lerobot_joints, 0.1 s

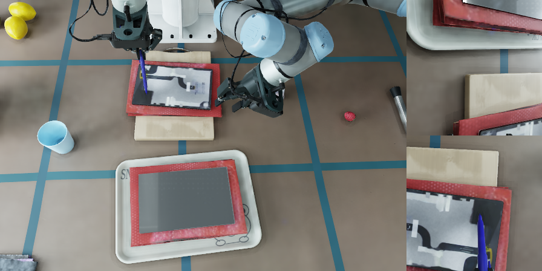R joints 22 -57 118 -109 104 73, 303 -111 154, 0 0 -100, 0 -100 0, 12. L joints -37 -136 -87 58 -235 100, 438 124 91, -1 -53 -85, -3 -85 53, 61. Camera 850 2 799, -41 7 -91, 6 100 5
{"right_j1.pos": 22.1, "right_j2.pos": -57.3, "right_j3.pos": 118.5, "right_j4.pos": -109.3, "right_j5.pos": 104.5, "right_j6.pos": 73.2, "right_grip.pos": 13, "left_j1.pos": -36.8, "left_j2.pos": -136.5, "left_j3.pos": -86.5, "left_j4.pos": 57.7, "left_j5.pos": -235.0, "left_j6.pos": 99.7, "left_grip.pos": 69}

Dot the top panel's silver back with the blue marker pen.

{"right_j1.pos": 21.7, "right_j2.pos": -58.0, "right_j3.pos": 117.1, "right_j4.pos": -107.4, "right_j5.pos": 104.3, "right_j6.pos": 73.4, "right_grip.pos": 0, "left_j1.pos": -36.8, "left_j2.pos": -136.5, "left_j3.pos": -86.5, "left_j4.pos": 57.7, "left_j5.pos": -235.0, "left_j6.pos": 99.7, "left_grip.pos": 68}
